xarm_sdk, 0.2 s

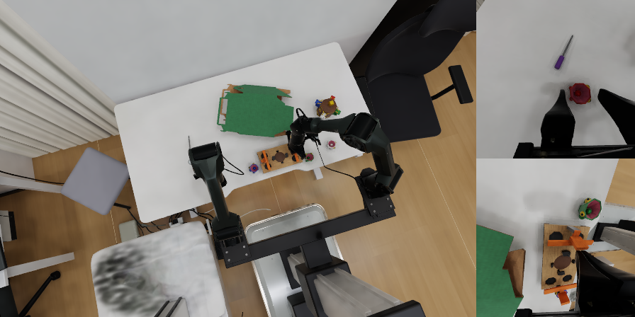R 233 -75 81, -23 -1 -97, -96 -13 23, 0. L 309 334 48, 56 18 -81, 29 -96 -1, 59. Camera 42 257 1255, 20 -6 -98, -29 -96 0
right.set_servo_cartesian([233.1, -74.9, 81.2, 166.6, 1.4, -82.7])
right.set_gripper_position(0)
left.set_servo_cartesian([309.3, 333.6, 48.1, -179.4, -36.1, 16.4])
left.set_gripper_position(498)

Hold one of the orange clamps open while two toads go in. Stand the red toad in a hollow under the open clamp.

right.set_servo_cartesian([238.6, -75.0, 73.5, 167.8, 2.1, -82.1])
left.set_servo_cartesian([317.9, 334.0, 35.1, -179.9, -36.0, 16.2])
left.set_gripper_position(490)
